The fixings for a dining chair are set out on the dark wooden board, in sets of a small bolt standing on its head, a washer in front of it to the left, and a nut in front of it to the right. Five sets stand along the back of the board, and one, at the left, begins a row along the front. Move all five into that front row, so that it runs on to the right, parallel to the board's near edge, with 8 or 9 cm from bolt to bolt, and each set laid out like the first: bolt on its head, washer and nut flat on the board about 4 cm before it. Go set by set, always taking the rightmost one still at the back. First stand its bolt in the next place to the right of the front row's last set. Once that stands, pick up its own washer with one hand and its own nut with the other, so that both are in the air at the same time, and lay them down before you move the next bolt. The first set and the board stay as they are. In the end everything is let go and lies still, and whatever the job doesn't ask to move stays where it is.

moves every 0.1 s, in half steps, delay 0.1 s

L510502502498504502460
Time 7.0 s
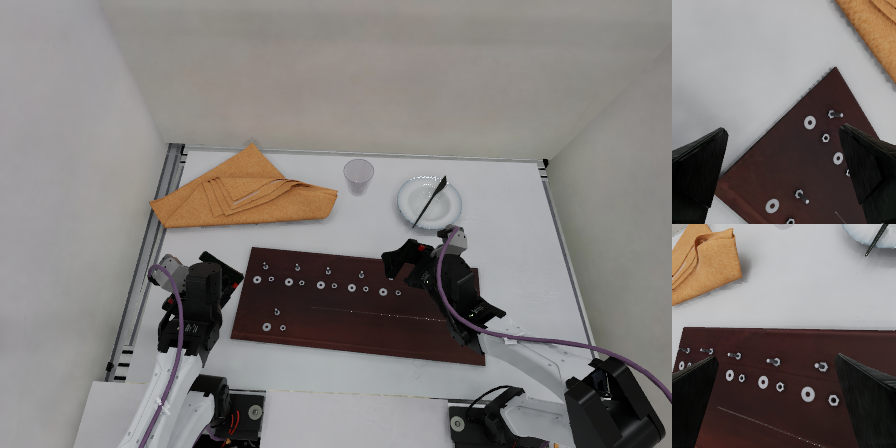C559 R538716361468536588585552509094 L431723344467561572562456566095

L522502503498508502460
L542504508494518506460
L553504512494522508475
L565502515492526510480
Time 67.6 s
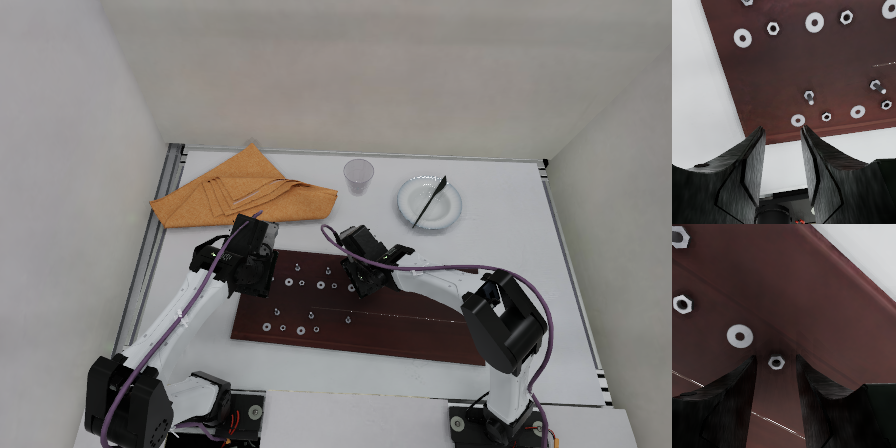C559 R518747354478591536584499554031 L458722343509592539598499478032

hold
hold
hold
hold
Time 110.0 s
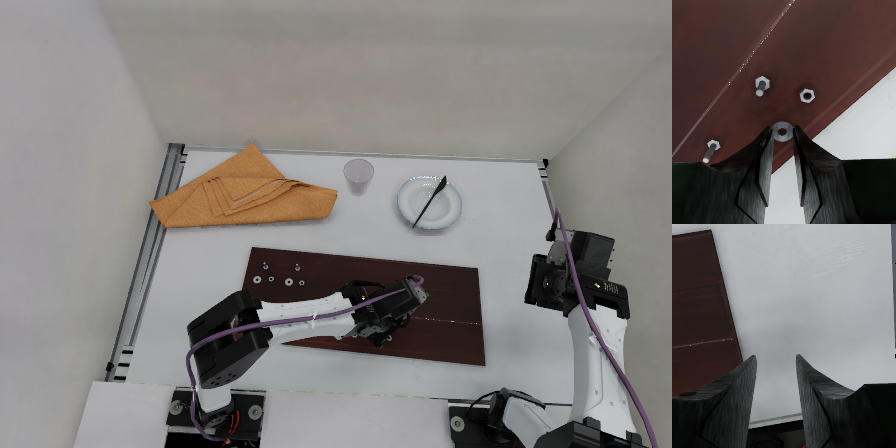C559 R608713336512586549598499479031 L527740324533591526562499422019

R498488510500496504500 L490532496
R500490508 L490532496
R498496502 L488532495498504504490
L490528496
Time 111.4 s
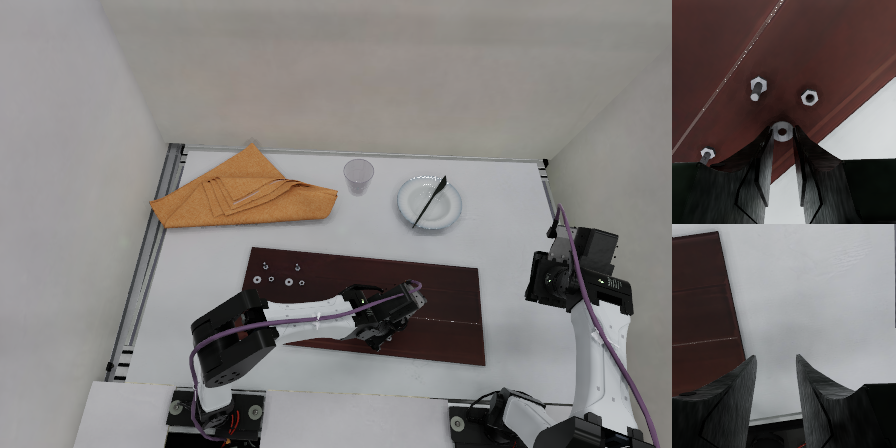C559 R607711337509586550598501480031 L526745323532591524560500420019

L500504502502500500514
L502502502502500500513
hold
hold
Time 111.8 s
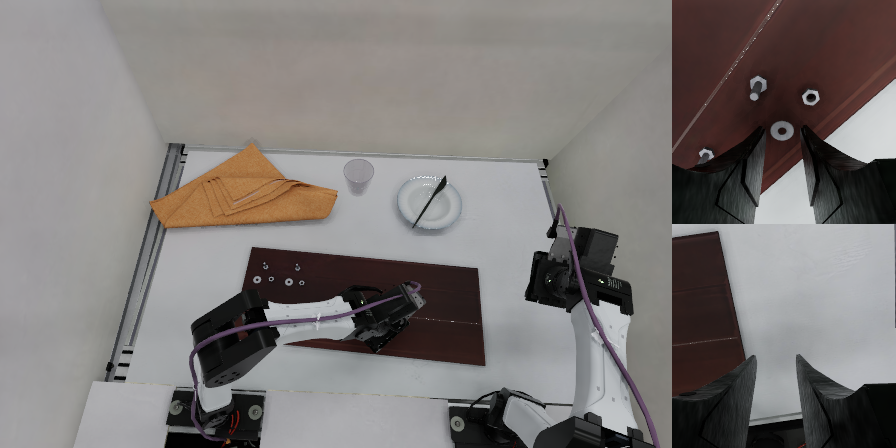C559 R607711337509586550598501480031 L526746323533591524560500420032

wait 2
L500484502
L500468500
L490442508500496500500
L483416517500494500500
L470410537502488498500
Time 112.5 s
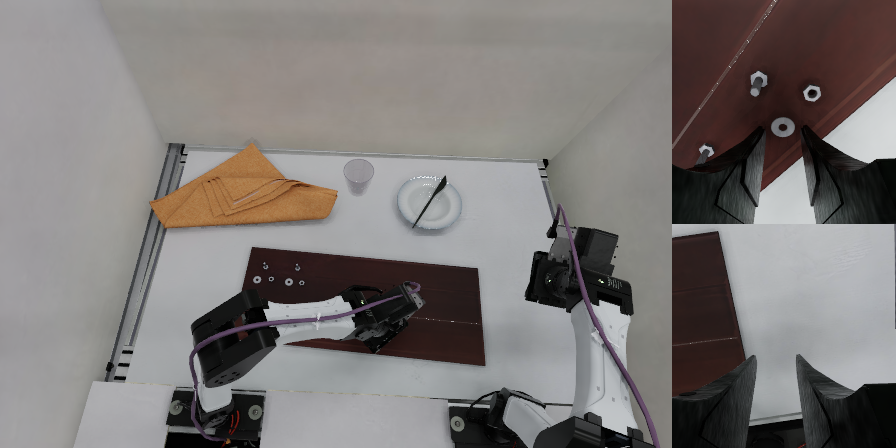C559 R607711337509586550598501480031 L524745322530593523560500420032

L457410554502482494500
L439432565502478496500
L433452565500476498500
L433466559500478498500
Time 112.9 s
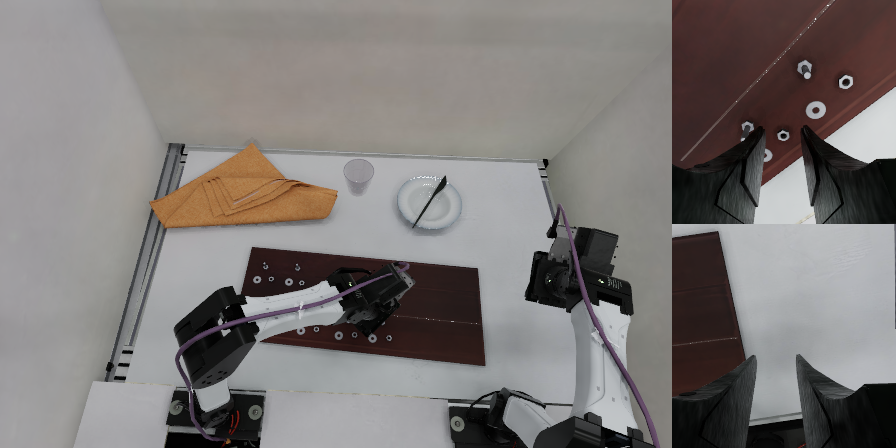C559 R607711337509586550598501480031 L518736332529592528569500427032

L433472555500480498500
L428478551500480498500
L426480552500480498500
L428480551500480498500
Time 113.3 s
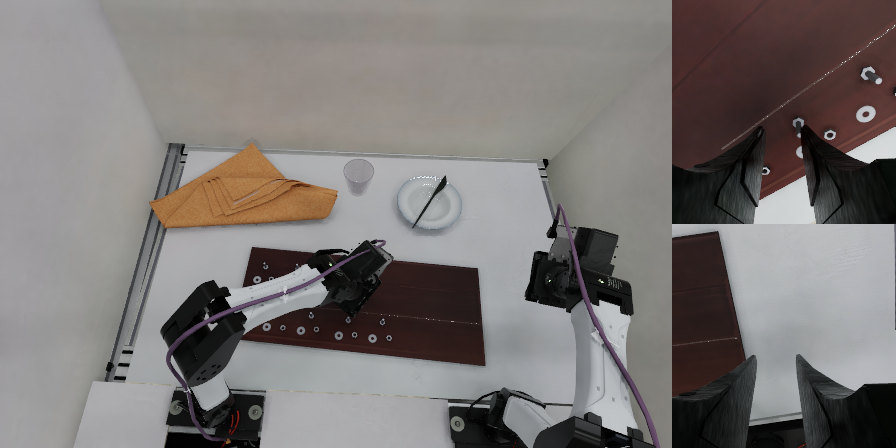C559 R607711337509586550598501480031 L508736342525592531577501436032

L430480553500480498500
L432480553500482498500
L432480553500482498500
L432480553500482498500
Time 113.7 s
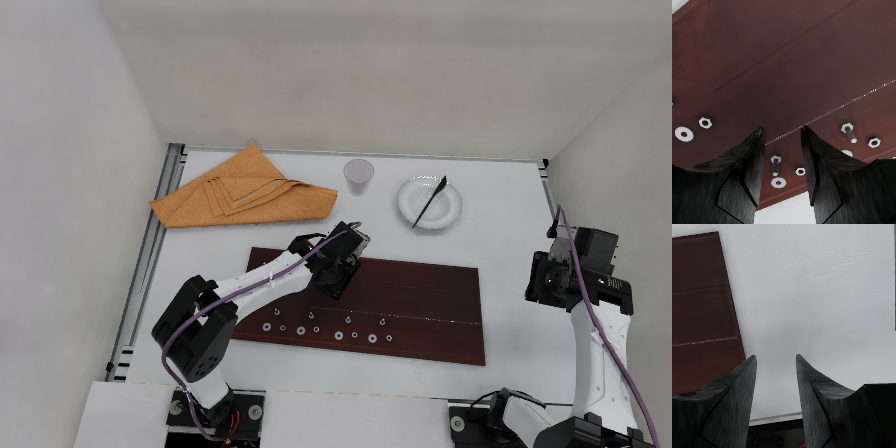C559 R607711337509586550598501480031 L497736351521592534584501446032

L432480553500480498500
L434480553500480496500
L437482555500480496500
L443486557500482496500
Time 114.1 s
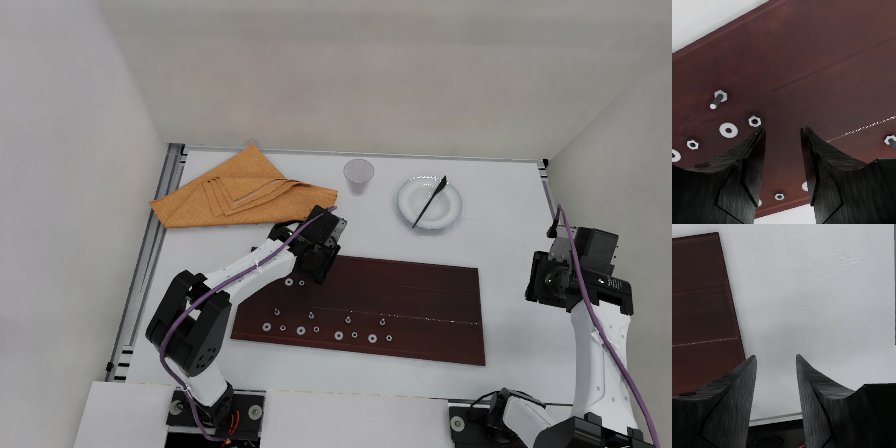C559 R608711337509586550598501480031 L486736359517592536590500456032

L451488556502484498500
L466490548502488498500
L480502535502492498500
L491506528504496496500
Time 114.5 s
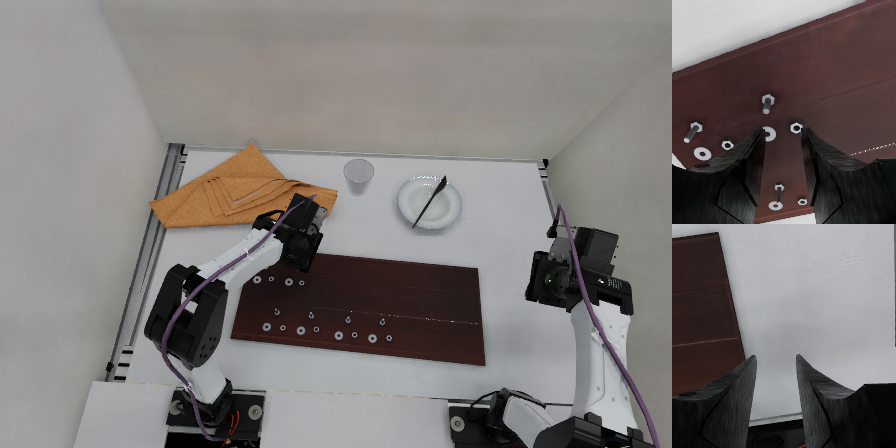C559 R608711337509586550598501480031 L478737365513592536593501464032

L495510528504498496500
L497510524504498496500
L497512518
L499514512
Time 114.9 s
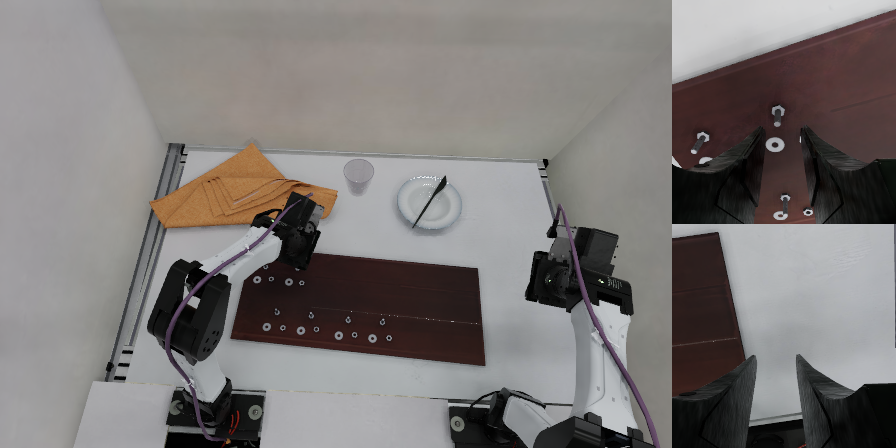C559 R608711337509586550598501480031 L477739368514592537593501464032

L500516508
L498518504
L498518504
L498516504
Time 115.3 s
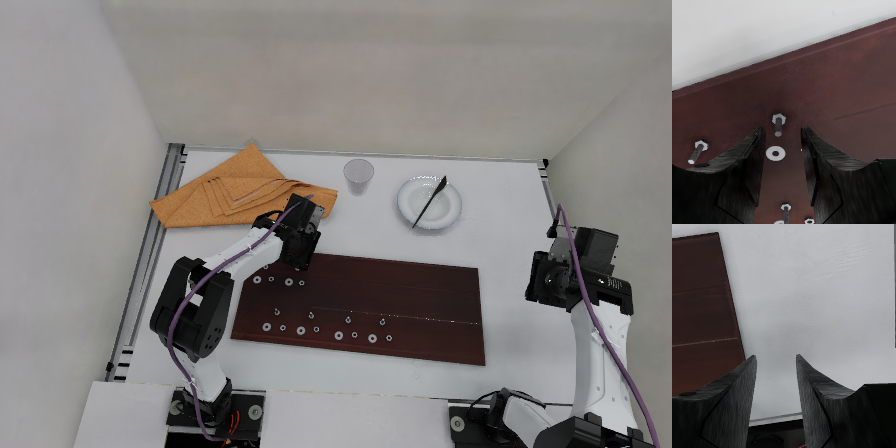C559 R608711337509586550598501480031 L478742368514592537593501464032

L498510504
L498506504
L498502504
L498500504
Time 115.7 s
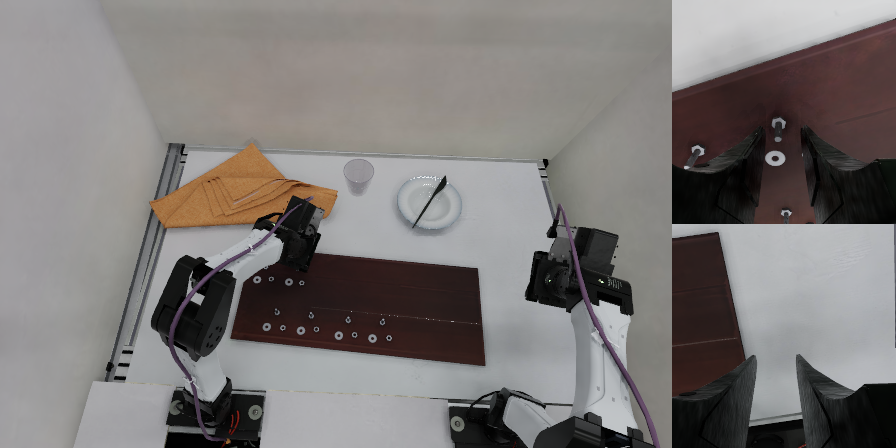C559 R608711337509586550598501480031 L478743368514592538593501464032

hold
hold
hold
hold
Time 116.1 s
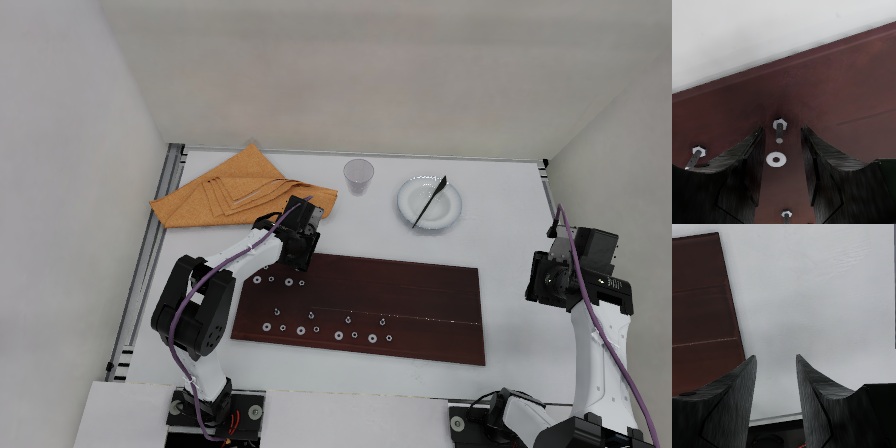C559 R608711337509586550598501480031 L477743368514592538594500465032

hold
hold
L500500500500500500468
L500500500500500500468
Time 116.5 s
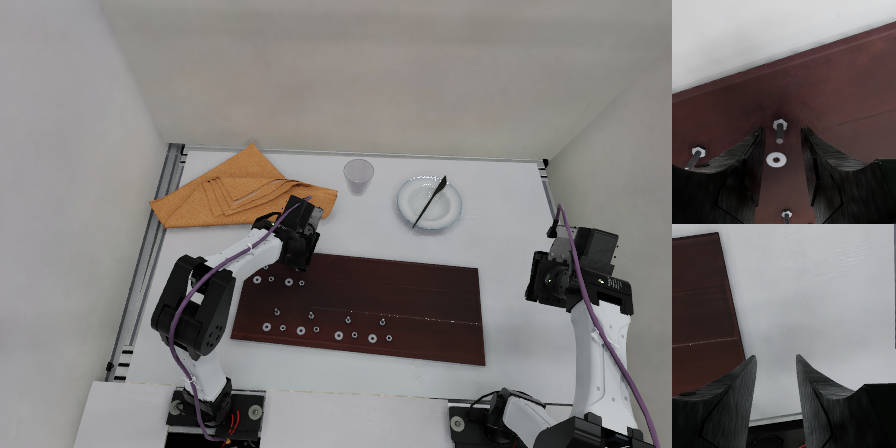C559 R608711337509586550598501480031 L477743368515592537594500465021

L500500502500500500480
L500500502
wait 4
L502482500
L502464500
L518446491502504500498
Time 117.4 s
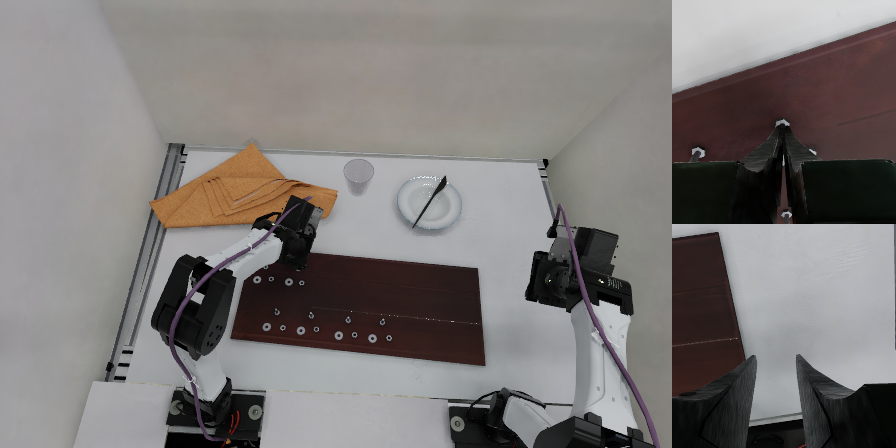C559 R608711337509586550598501480031 L477743368514592537594500465003

L535426484502508498498
L557428471502512498498
L574430460504516498498
L584444452504516498498
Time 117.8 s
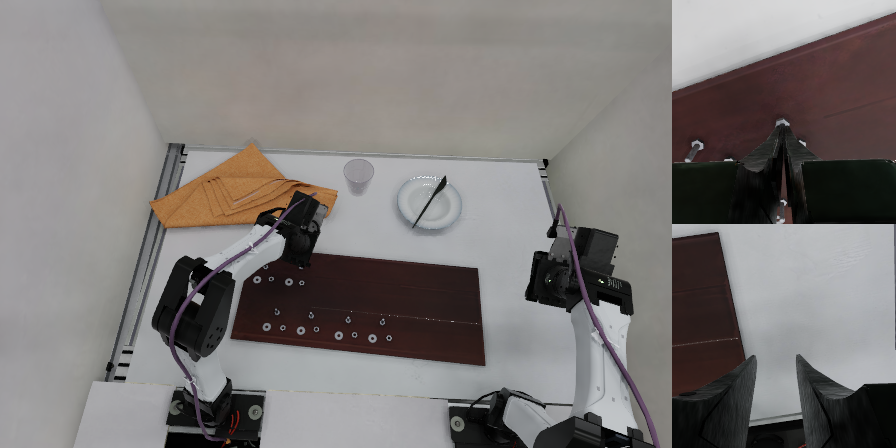C559 R608711337509586550598501480031 L485738366517592535591499457003

L582456450502514500498
L578462452502512498498
L576464456504510498498
L576470458504510500498
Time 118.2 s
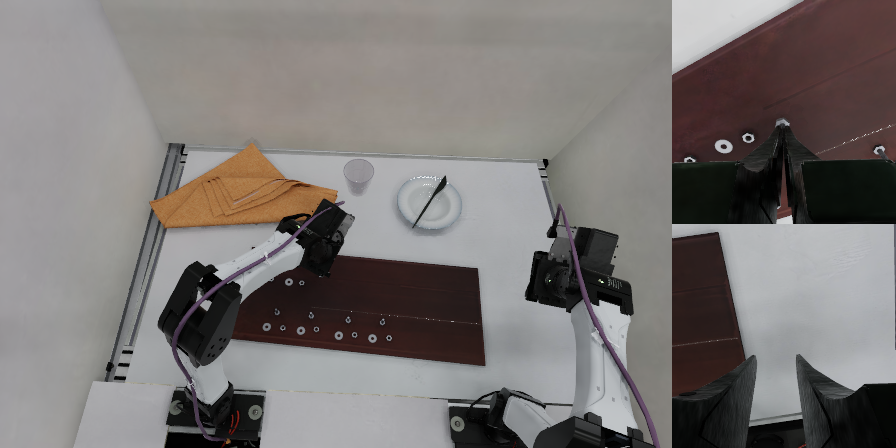C559 R608711337509586550598501480031 L496735359521592533586498449003

L576474458504510500498
L578478458502510500498
L576488458500510502498
L576492456500510504498
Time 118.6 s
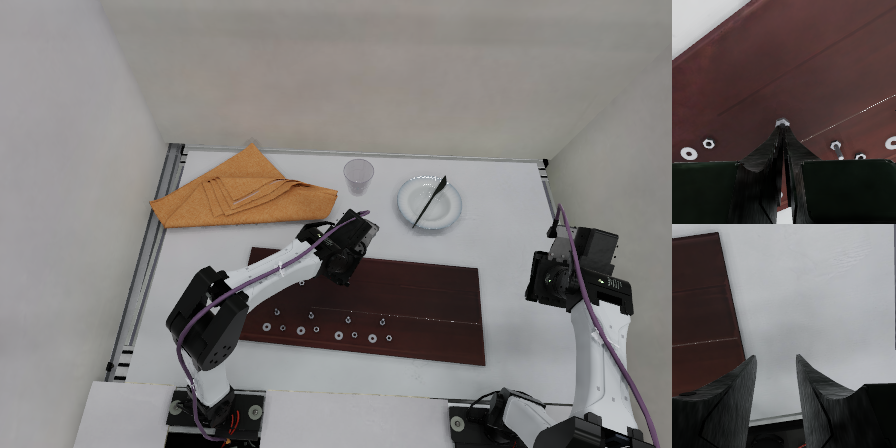C559 R608711337509586550598501480031 L509733353526591532581498441003

L576490456500510504498
L576488454500512502498
L574486456500512502498
L574486456500510502498
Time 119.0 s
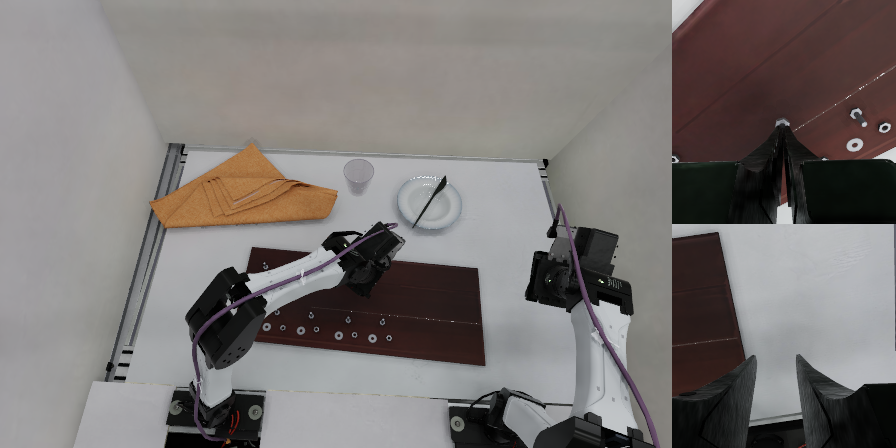C559 R608711337509586550598501480031 L521733347528591529575498433003

L574488454500510502498
L574490452502512504498
L574490452502512504498
L574488454502512504498
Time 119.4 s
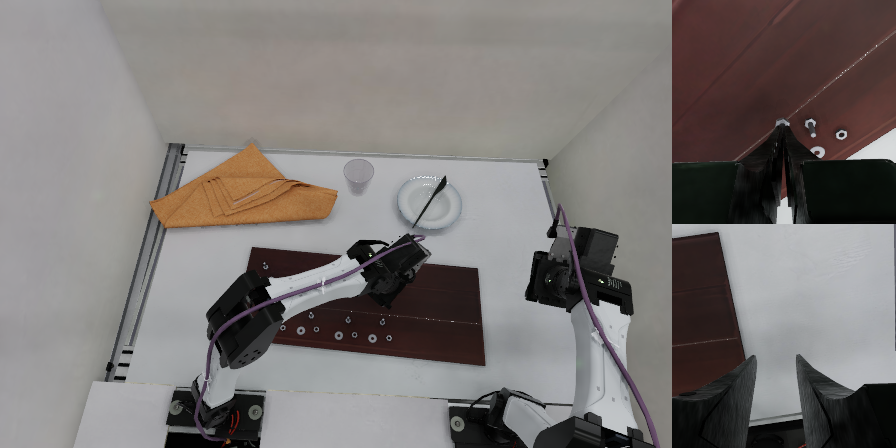C559 R608711337509586550598501480031 L534733341531591527568499427003

L572490455500512504498
L568496455500510504498
L560500457500510504498
L542502464500506504498
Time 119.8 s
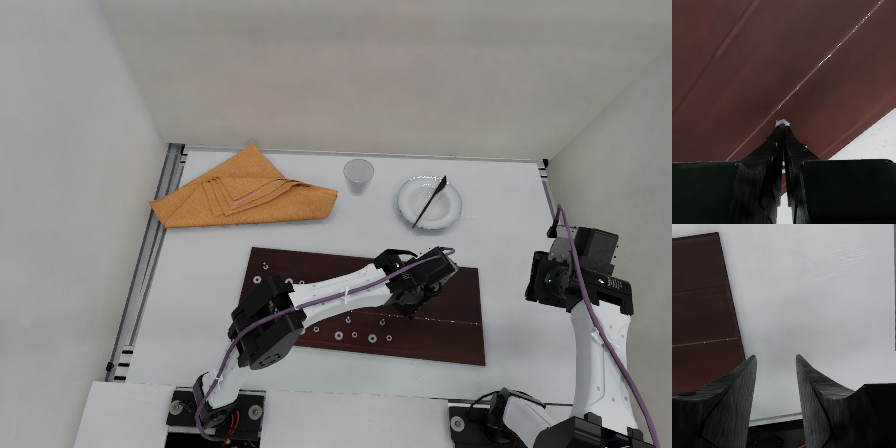C559 R608711337509586550598501480031 L546734335533591524561499421003

L533508468500504504498
L525510477
L525510481502502502498
L521508481
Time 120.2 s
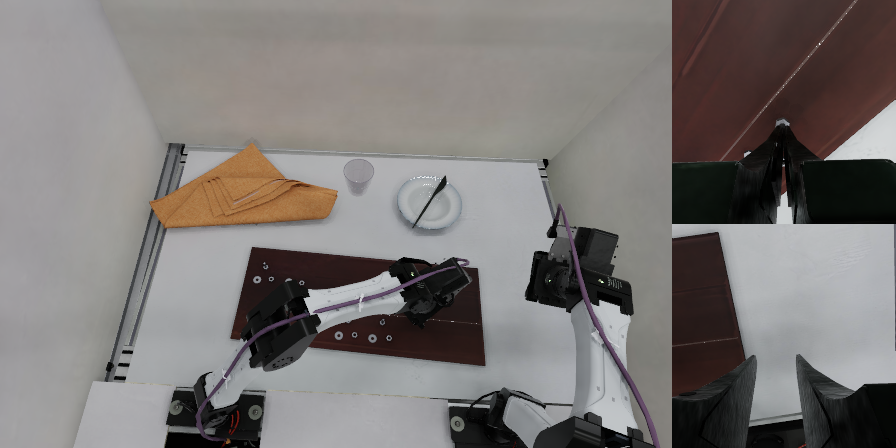C559 R608711337509586550598501480031 L550738332533592522558499419003

L519504485
L518500489
L518500493
L520502493504498496498
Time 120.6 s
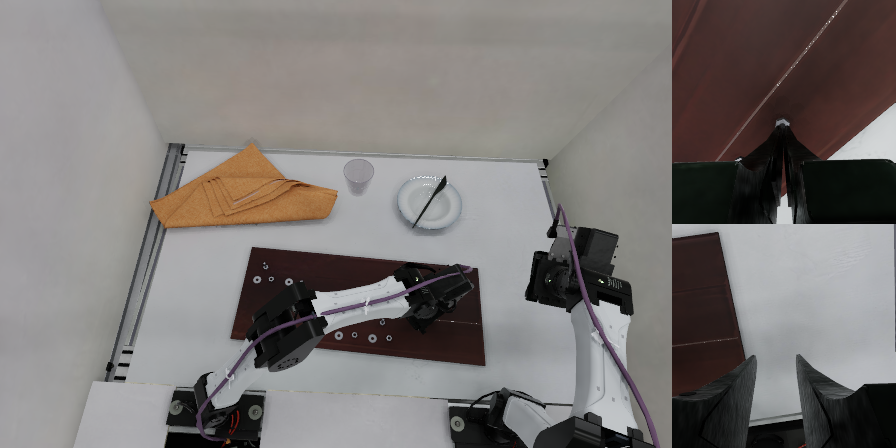C559 R608711337509586550598501480031 L551740330531593521557499418003

L518506493
L516508493
L512504491
L510502492
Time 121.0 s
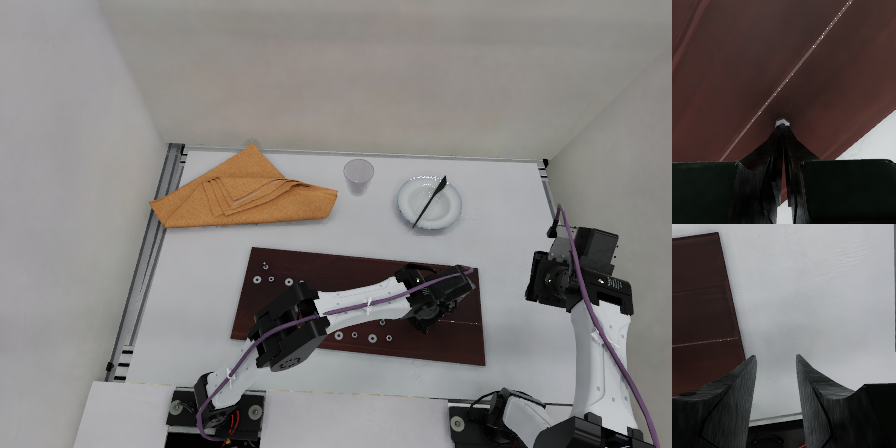C559 R608711337509586550598501480031 L552741331532592522557499418003

L508500490
L506500490
L506500490
L504502490
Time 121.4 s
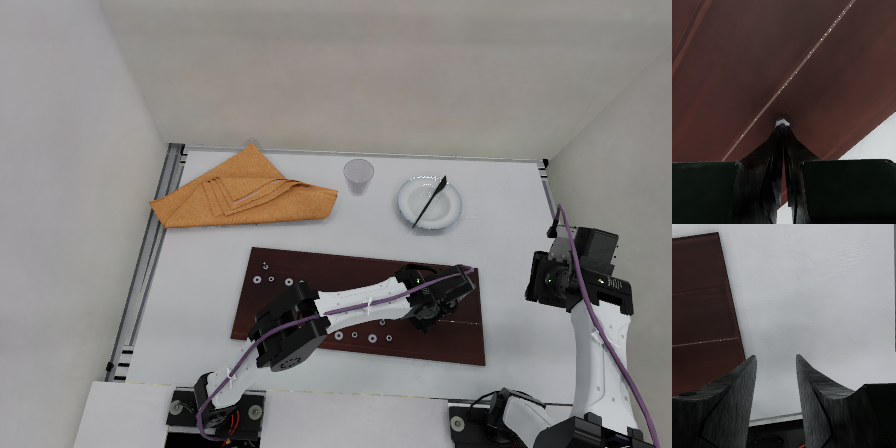C559 R608711337509586550598501480031 L552741331533592522557499418003

L504500490
L502502494
hold
L496502502
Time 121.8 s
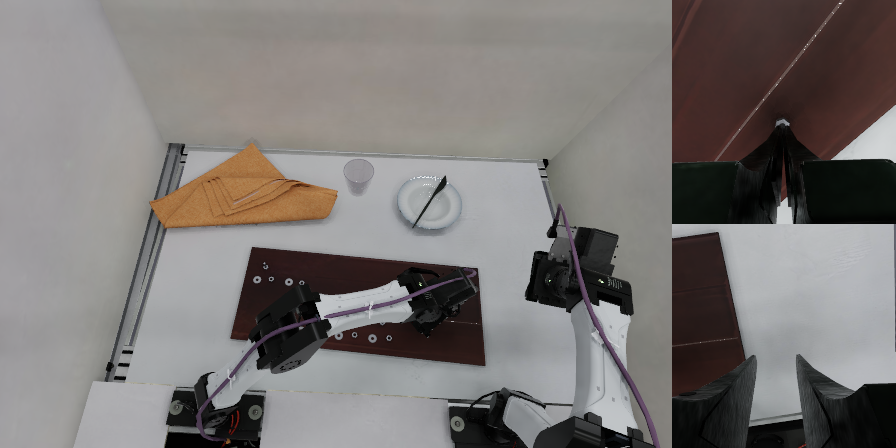C559 R608711337509586550598501480031 L553741329533591523557500418003

L496502502
L496502502
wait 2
L498506500
L498512502
L498510500
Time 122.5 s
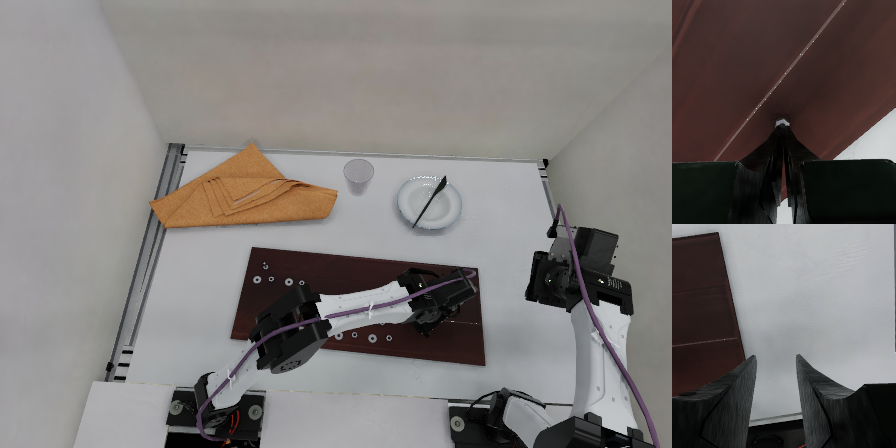C559 R608711337509586550598501480031 L553742329532592523558500418003

L500506502
L504502502500500498530
L504500502500500498530
L502500502500500498525
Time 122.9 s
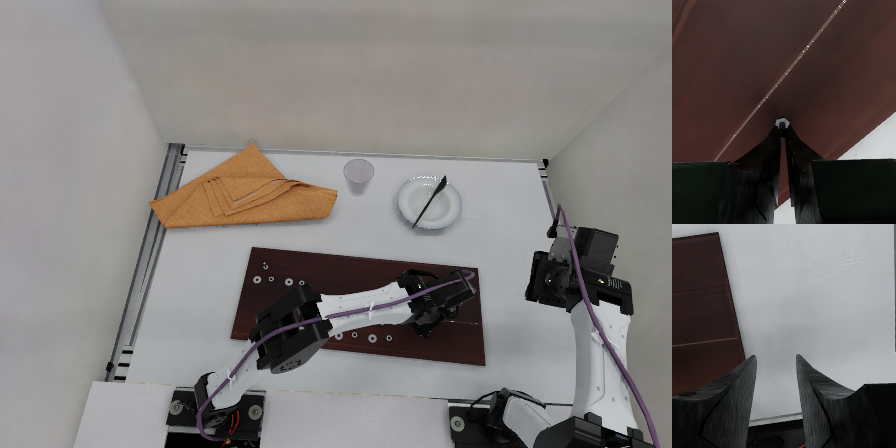C559 R608711337509586550598501480031 L553743329533592523558500418030

hold
hold
hold
hold
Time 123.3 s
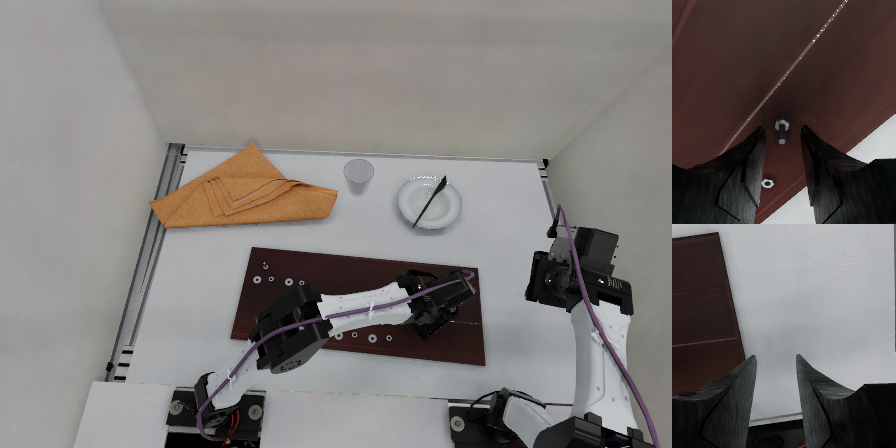C559 R608711337509586550598501480031 L553743329533592523558500418032

L502484498
L500470498
L500444498
L500420498
R490502502500498500500 L494422504
R480504503500496500500 L482438507500498498500
R458506506500492500500 L454460510500492500500
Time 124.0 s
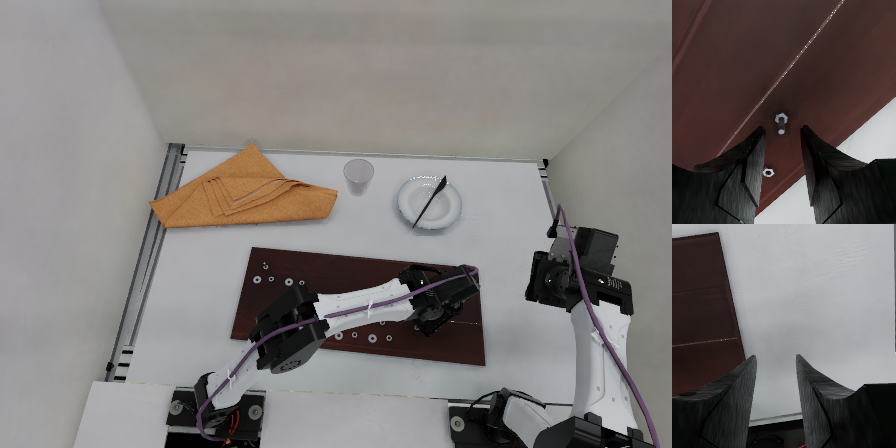C559 R607711337509586550598501481031 L553738330533592523558500418032

R442508507500490502500 L437460519500488500500
R428512505500488502500 L419458528502484498500
R422514504500490500500 L420452540504480492500
R418518502500490500500 L420454542506480490500
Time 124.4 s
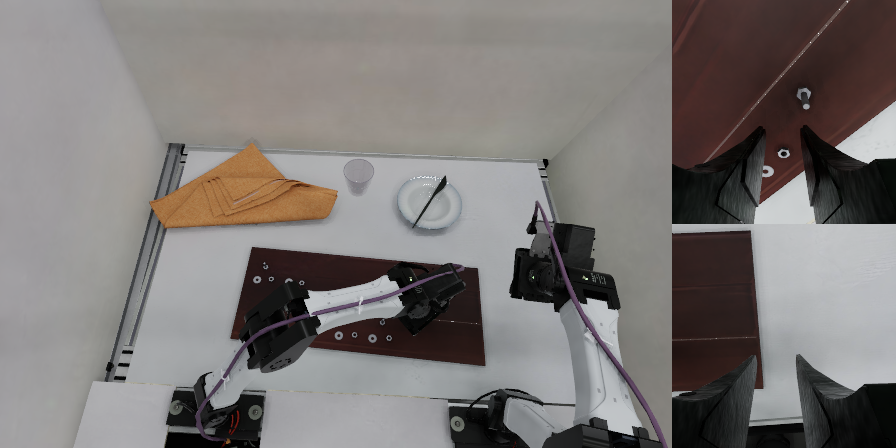C559 R596711340503586551600501492031 L542739331527594523562501422032

R418520500500492500500 L424456544506480490500
R422522502498494500500 L428460543508480490500
R424522502498494500500 L428464543506480490500
R424524504498494498500 L426466542506480492500
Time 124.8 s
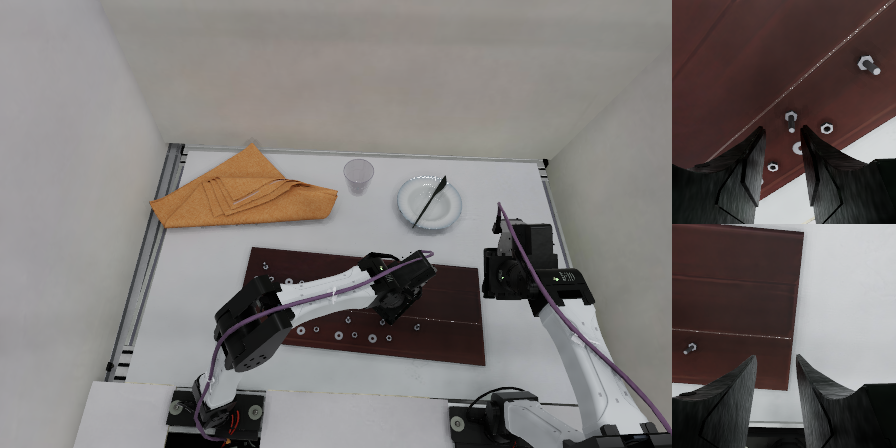C559 R581712341497586552600501504031 L528737336525593526570501428032

R424526506498494498500 L426466542506480492500
R424526508498494498500 L426468540508480492500
R424524510498494498500 L424470538508482492500
R425520514500494498500 L424470538508482492500
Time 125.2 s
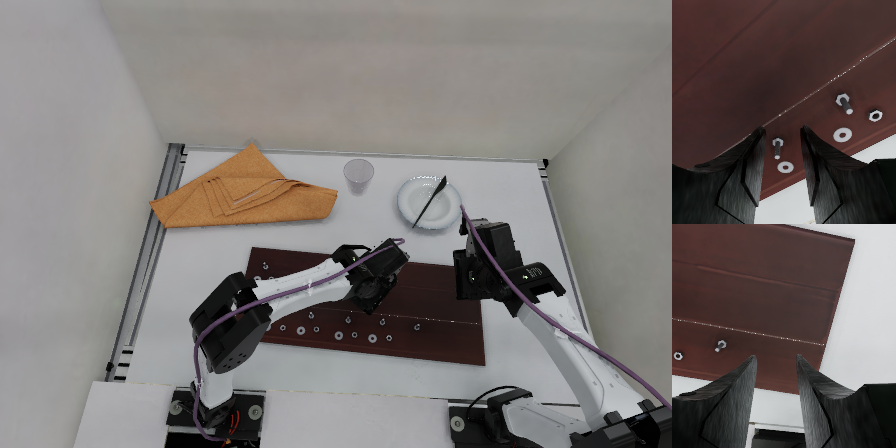C559 R567715341493587549599501514031 L516737341522593528577501436032

R423514516502494500500 L424470540508482492500
R421504522504492500500 L424472540506482492500
R417498524506492502500 L424474538506484494500
R415498524506492502500 L424476538506486494500
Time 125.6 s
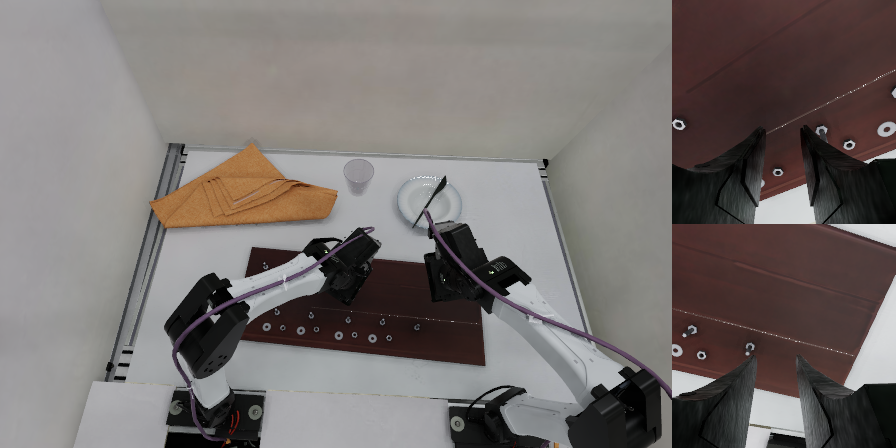C559 R554718342489588547597500523031 L502736347519593532585501447032

R417502522506492502500 L424478536506488496500
R417504520506490500500 L422478534506490496500
R417504520506490500500 L422478534506490496500
R415504520506490500500 L421480532506490496500
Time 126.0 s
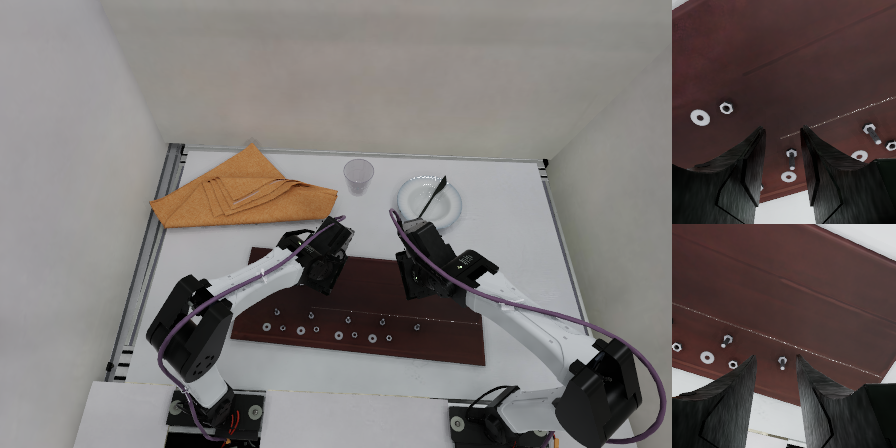C559 R540720344485588546595500532031 L489736352516593534590501456032

R415502522506490502500 L423484532506490496500
R415502522504490502500 L427496531506492496500
R421502520504490502500 L435506529506492496500
R443500515504494500500 L457504522506498496500
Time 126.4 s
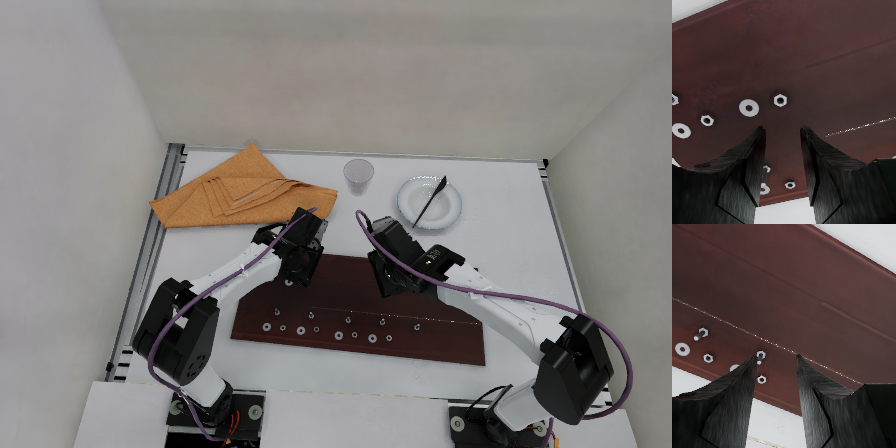C559 R526721346480587545592500540031 L476738356513593535594501465032

R452502510504494500500 L475510517506502496500
R460500510504496500500 L487512517508504496500
R461500512504496500500 L489518515506504496500
R470500509 L491514512504502496500
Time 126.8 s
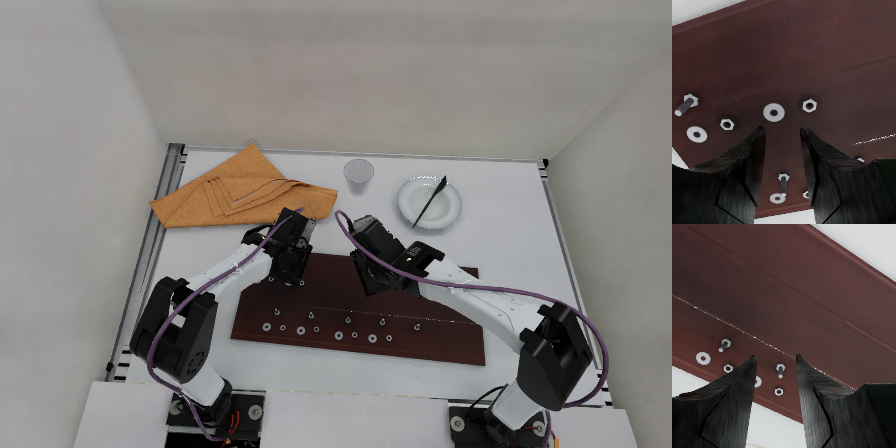C559 R519722347478587544590500544031 L472741358512592536594500467032

R476500507502498500500 L495514512504504498500
R480498507 L498516510
R480498507504498500500 L498520504
R482500505 L498518504
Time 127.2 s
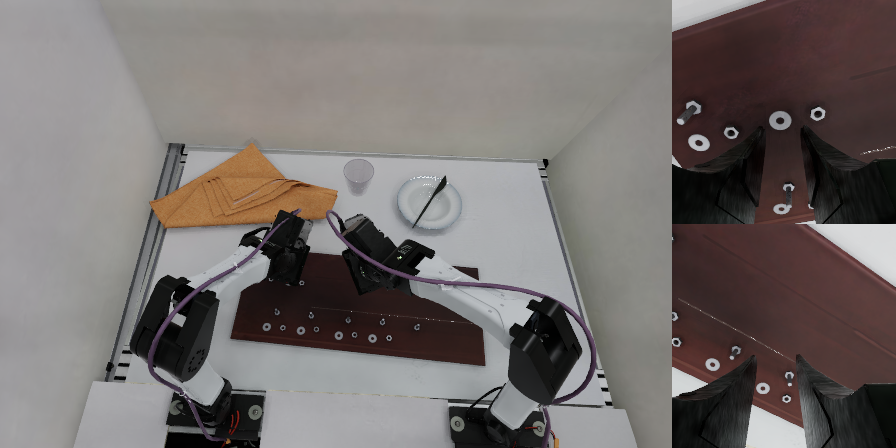C559 R515722348477587544589501546031 L472744359513592538595500467032

R488502503 L498516504
R494500504 L500514506
R496498506 L498514504
R496496504 L498512504
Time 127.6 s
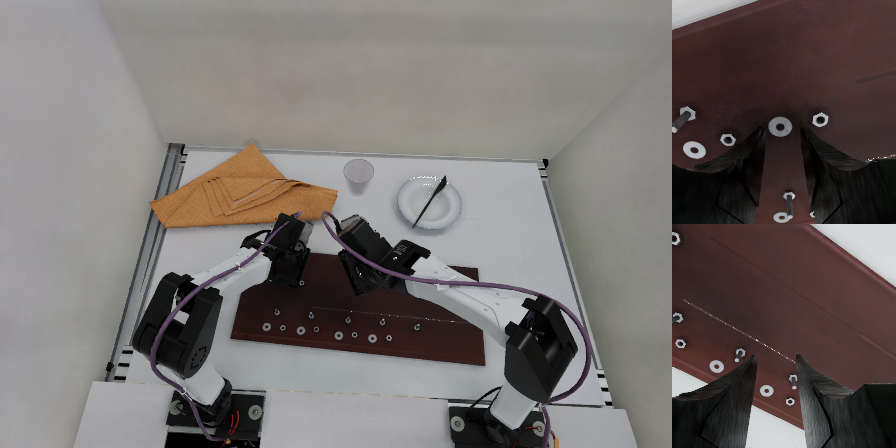C559 R514723348476587544589501546031 L472746359513592538594500467032

R496496504 L498508504
R498496504 L498506504
R498498504 L498506504
L498506504
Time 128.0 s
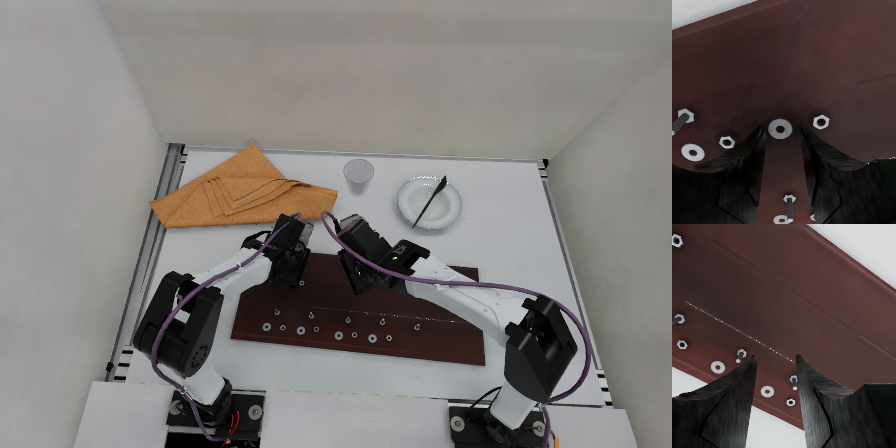C559 R514722348477586544589500546031 L472746359513592538594500467032

L498506504
L498506504
L498506502
L498506502
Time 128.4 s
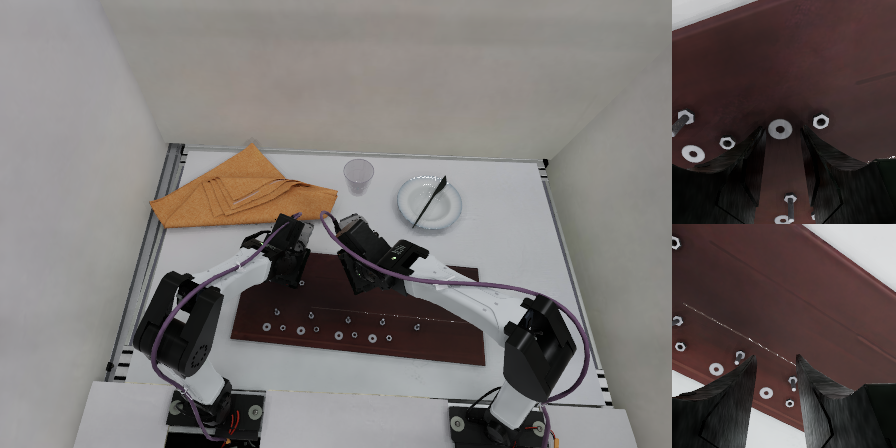C559 R514722348477586545589499546031 L472746359514592537594499466032

L498506502
L498506502
L498506502
L498506502
L498506502
L498506502500500500478
L498508502500500500478
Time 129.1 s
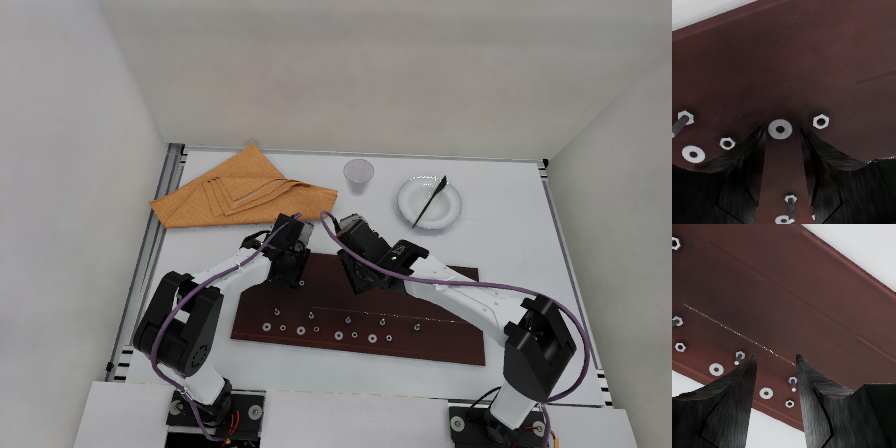C559 R514722348477586545589499546031 L472746359514591538594499465027

L498506500500498500484
L496506496498498500492
L496490496498498502492
L496474496498498502492
R490504502498498500500 L482448491498496502490
R480508505498496500500 L469424485498492502490
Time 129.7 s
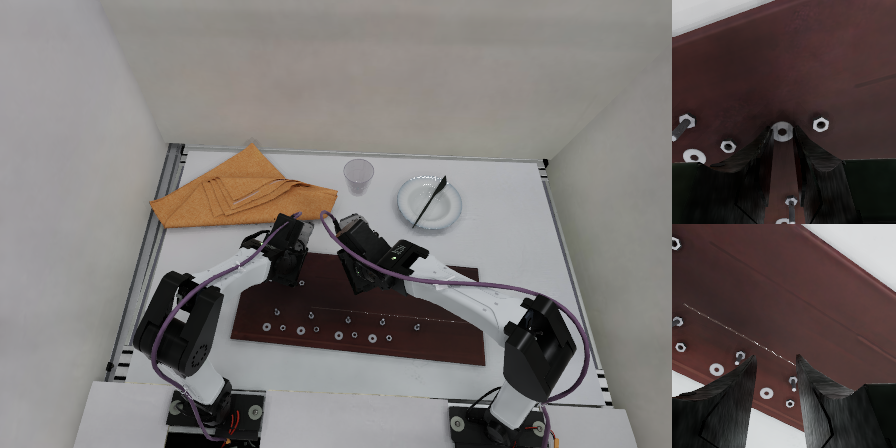C559 R514722348477586545589499546031 L472746359515591538594499465019

R482508505 L469422485498492502490
R468518504498492498500 L461408484504488500490
R456520506498488498500 L453408478504486498490
R460516506500488500500 L457426476502488500490
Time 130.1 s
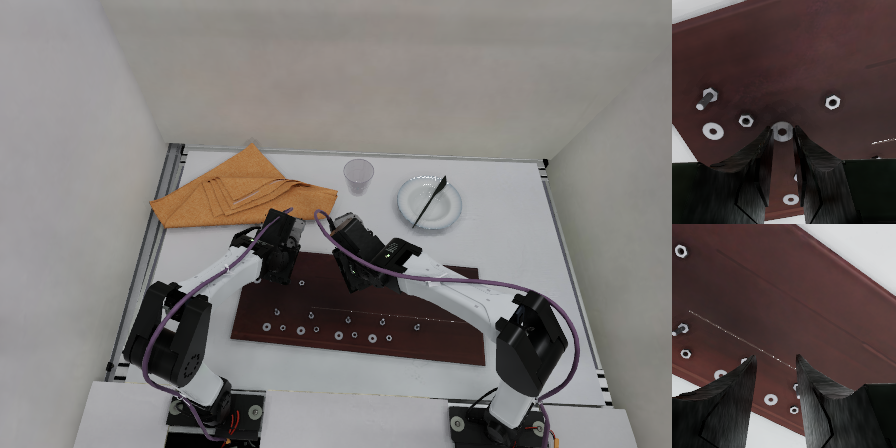C559 R509724350476586545588499547031 L466739358513592538596499470019

R448522508498486500500 L449432470500486500490
R442526509498482498500 L448440462498486500490
R423530516498478500500 L436438457496482500490
R416538512498476498500 L430436453498480500490
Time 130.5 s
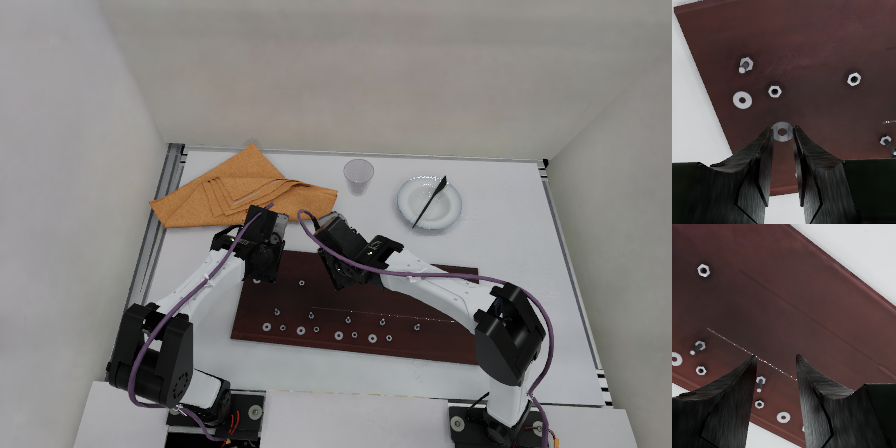C559 R500727353474586544586499552031 L458732356509591541598499479019

R418540510498474498500 L431438447496482500490
R419536514498474498500 L433444445494484500490
R421538514498476500500 L433446441492484500490
R430540511498476498500 L437448445494486500490
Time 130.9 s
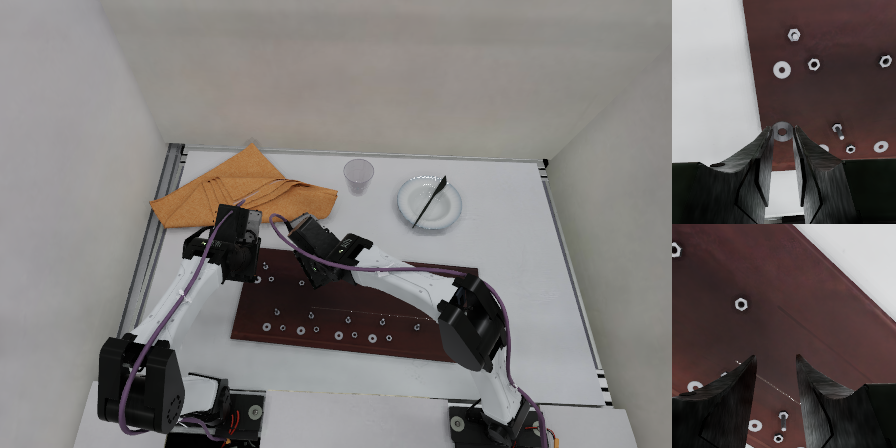C559 R486733356470585542581499559031 L446725351505591542600500490019

R456536500496480496500 L458454454496490500490
R468540498496484496500 L468454461498492500490
R478536495496486496500 L474456467498494498490
R480536497496488498500 L473456469498494498490
